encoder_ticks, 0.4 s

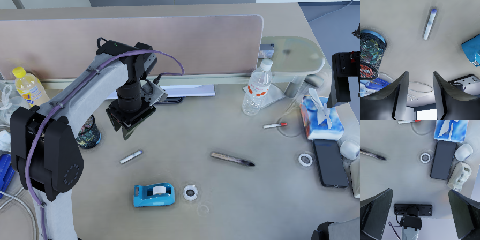R joints -11 86 110 -87 -6 -10, 276 -353 297, 45 2 -89, 1 -100 -2, 87. L joints -25 115 107 -83 -4 22, 320 185 137, 0 7 -100, -73 -68 -5, 36. Camera -78 43 762, 56 -2 -82, -4 -100 0
1923,3027,3295,1053,1978,1934,87,1759,3359,3264,1098,2007,2296,36

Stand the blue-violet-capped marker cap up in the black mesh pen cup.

1923,3027,3295,1053,1978,1934,87,1714,3469,3337,1058,1990,2358,36
